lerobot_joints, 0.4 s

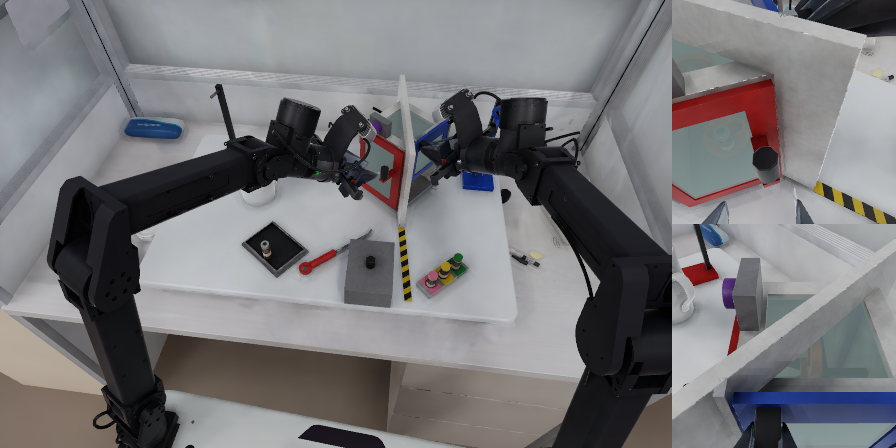R joints 14 108 92 -16 -35 -22, 496 -83 185, 53 73 -44, 81 -58 1, 12. L joints -25 103 84 -14 23 16, 451 24 159, 52 -68 -52, -79 -61 1, 31. Camera -110 -37 710, 61 13 -78, 18 -98 -2
{"right_j1.pos": 13.9, "right_j2.pos": 107.6, "right_j3.pos": 92.5, "right_j4.pos": -16.3, "right_j5.pos": -35.4, "right_j6.pos": -21.7, "right_grip.pos": 14, "left_j1.pos": -25.0, "left_j2.pos": 103.0, "left_j3.pos": 84.1, "left_j4.pos": -13.9, "left_j5.pos": 22.9, "left_j6.pos": 16.0, "left_grip.pos": 36}

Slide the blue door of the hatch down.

{"right_j1.pos": 13.8, "right_j2.pos": 109.3, "right_j3.pos": 83.4, "right_j4.pos": -5.7, "right_j5.pos": -35.5, "right_j6.pos": -21.8, "right_grip.pos": 0, "left_j1.pos": -25.0, "left_j2.pos": 103.0, "left_j3.pos": 84.1, "left_j4.pos": -13.9, "left_j5.pos": 22.9, "left_j6.pos": 16.0, "left_grip.pos": 36}
